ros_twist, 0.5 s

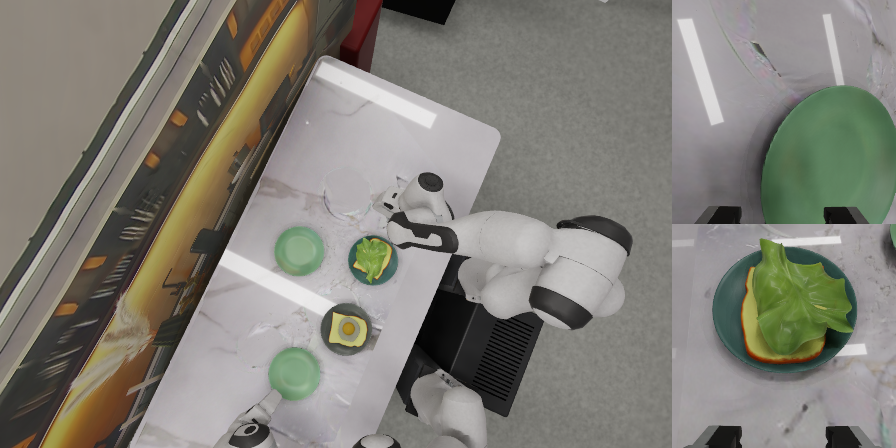R 349 -261 125, 4 34 -94, 99 -12 0, 40. L 509 436 88, -17 -40 -90, -29 -86 43, 39. Camera 483 -63 1361, 4 -9 -99, -92 -40 0

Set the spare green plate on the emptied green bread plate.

right_twist: {linear: {x: 0.000, y: 0.000, z: 0.000}, angular: {x: 0.00, y: 0.00, z: 0.00}}
right_gripper: {position: 0.040}
left_twist: {linear: {x: 0.003, y: -0.007, z: 0.000}, angular: {x: -0.01, y: 0.01, z: 0.00}}
left_gripper: {position: 0.040}
